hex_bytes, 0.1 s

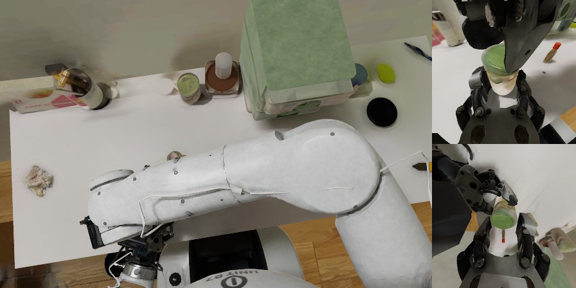R -145 744 -2, 0 100 -1, -36 1 93, 56. L -140 802 3, 24 10 97, 97 0 -24, 58. Camera 842, 0 98 19, 100 0 0

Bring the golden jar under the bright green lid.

7FE7FF80C800800800E01800800800800800800DB9
